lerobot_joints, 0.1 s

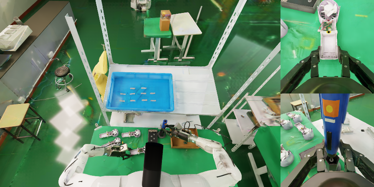R joints 59 -35 -47 56 -27 -54 -18, 495 -168 158, 56 74 -37, 80 -60 -1, 34. L joints -56 38 40 -72 71 63 1, 328 104 24, 16 -73 -67, -98 -21 0, 40. Camera -78 49 1335, 63 -1 -78, -1 -100 1
{"right_j1.pos": 59.0, "right_j2.pos": -34.6, "right_j3.pos": -46.8, "right_j4.pos": 56.0, "right_j5.pos": -26.9, "right_j6.pos": -54.4, "right_j7.pos": -18.0, "right_grip.pos": 36, "left_j1.pos": -55.6, "left_j2.pos": 37.8, "left_j3.pos": 39.6, "left_j4.pos": -72.3, "left_j5.pos": 70.5, "left_j6.pos": 62.5, "left_j7.pos": 1.4, "left_grip.pos": 42}

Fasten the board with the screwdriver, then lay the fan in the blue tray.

{"right_j1.pos": 60.8, "right_j2.pos": -28.7, "right_j3.pos": -47.4, "right_j4.pos": 65.2, "right_j5.pos": -27.4, "right_j6.pos": -50.8, "right_j7.pos": -11.9, "right_grip.pos": 0, "left_j1.pos": -55.6, "left_j2.pos": 37.8, "left_j3.pos": 39.6, "left_j4.pos": -72.3, "left_j5.pos": 70.5, "left_j6.pos": 62.5, "left_j7.pos": 1.4, "left_grip.pos": 0}
